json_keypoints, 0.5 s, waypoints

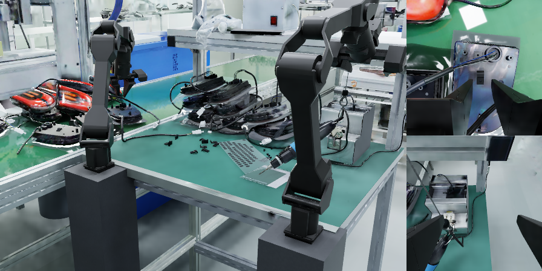R 350 -314 291, 78 -2 -62, -2 -100 0, 85. L 382 594 98, 11 25 -96, 92 -39 1, 21. Camera -777 -592 489, 78 54 -32, 57 -82 0
{"right": {"points": [255.5, -312.5, 365.2, 350.6, -261.8, 290.6, 348.4, -367.2, 290.6]}, "left": {"points": [368.8, 564.5, 213.7, 401.5, 586.3, 98.4, 363.3, 602.5, 98.1]}}

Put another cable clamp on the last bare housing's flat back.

{"right": {"points": [255.5, -312.4, 365.1, 350.6, -261.8, 290.6, 348.4, -367.2, 290.7]}, "left": {"points": [361.2, 546.3, 274.8, 401.1, 580.6, 164.9, 361.9, 598.5, 164.7]}}
